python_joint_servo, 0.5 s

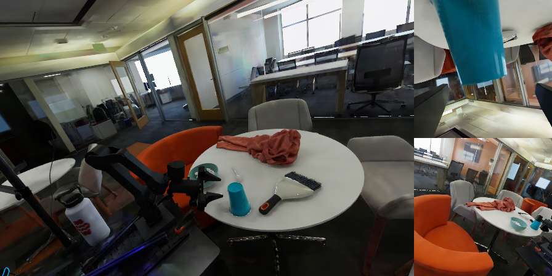R joints -38 69 6 43 0 -167, 251 -194 127, 74 -58 -34, 66 73 21, 78. Camera -70 -669 589, 53 76 -38, 73 -63 -25
arm.servo_j([-0.655, 1.198, 0.105, 0.745, 0.003, -2.920])
arm.gripper.move(0.078)

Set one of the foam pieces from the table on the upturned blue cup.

arm.servo_j([-0.551, 1.088, 0.333, 0.157, 0.037, -2.581])
arm.gripper.move(0.068)
